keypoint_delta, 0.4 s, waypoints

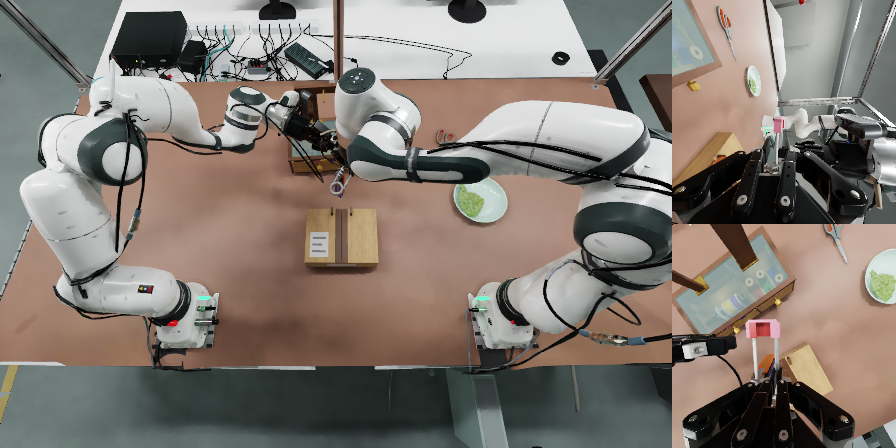R 40 759 467, 3 100 5, 87 0 -48, 6. L -2 752 551, 89 12 -44, 8 -99 -12, 27. Camera 1027, -1 93 37, 100 1 0

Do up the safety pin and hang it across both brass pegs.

R500500500506499496496499502 L495501502495509491495500490
